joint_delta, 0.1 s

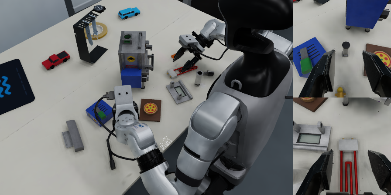R joints -19 -51 6 -5 14 26 65, 274 -153 46, 27 68 -68, 93 -37 0, 54. L joints -4 43 8 -35 -30 51 -28, 279 134 81, 66 -56 -51, -65 -76 1, 41. Camera -78 437 711, 40 -46 -79, -75 -66 0

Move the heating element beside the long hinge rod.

R497504501497497501498499 L500500500500500500500501
